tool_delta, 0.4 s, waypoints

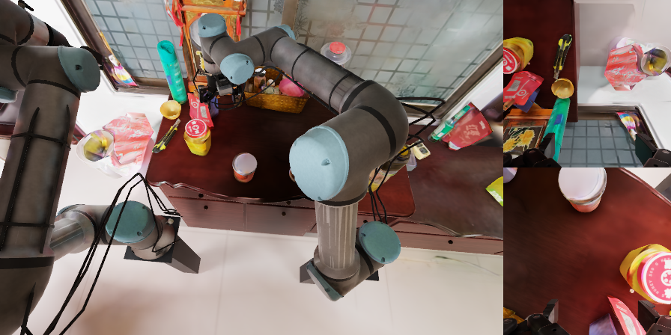R -93 753 646, 0 100 0, -95 0 -32, 87. L -447 530 588, 4 87 48, -100 0 8, 87. Camera 957, 2 89 46, 100 -2 0

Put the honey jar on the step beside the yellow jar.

R522615523500500495501 L500500500500500500501
